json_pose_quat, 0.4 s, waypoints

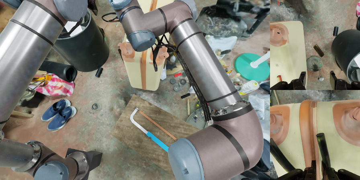R 709 117 597, 39 -14 -91, 10 99 -11, 13. L 693 346 729, 34 -2 -94, 7 100 0, 50. Camera 228 31 1129, 31 13 -94, 17 -98 -8
{"right": {"position": [0.709, 0.117, 0.597], "rotation": [0.204, 0.036, 0.976, -0.063], "gripper": 0.013}, "left": {"position": [0.693, 0.346, 0.729], "rotation": [0.172, 0.034, 0.985, -0.005], "gripper": 0.050}}

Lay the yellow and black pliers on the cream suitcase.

{"right": {"gripper": 0.000}, "left": {"position": [0.692, 0.345, 0.728], "rotation": [0.173, 0.035, 0.984, -0.004]}}
